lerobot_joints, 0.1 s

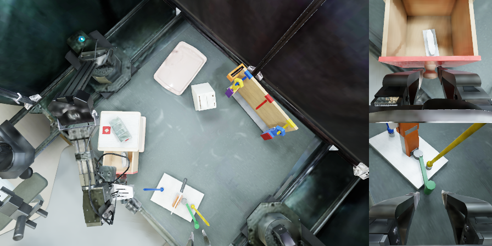R joints 73 11 35 -44 73 126, -207 -260 69, 48 54 -69, 83 -52 18, 34. L joints -37 47 -34 6 105 -170, -262 99 59, 38 31 -87, 67 -75 2, 22. Camera -29 -15 885, 11 10 -99, 69 -72 0
{"right_j1.pos": 72.6, "right_j2.pos": 10.8, "right_j3.pos": 35.0, "right_j4.pos": -43.5, "right_j5.pos": 73.4, "right_j6.pos": 126.2, "right_grip.pos": 57, "left_j1.pos": -37.4, "left_j2.pos": 46.9, "left_j3.pos": -34.0, "left_j4.pos": 5.5, "left_j5.pos": 105.4, "left_j6.pos": -170.3, "left_grip.pos": 35}

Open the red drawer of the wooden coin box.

{"right_j1.pos": 72.6, "right_j2.pos": 10.8, "right_j3.pos": 35.0, "right_j4.pos": -43.5, "right_j5.pos": 73.4, "right_j6.pos": 126.2, "right_grip.pos": 56, "left_j1.pos": -37.9, "left_j2.pos": 49.9, "left_j3.pos": -39.0, "left_j4.pos": 5.6, "left_j5.pos": 107.5, "left_j6.pos": -169.8, "left_grip.pos": 0}
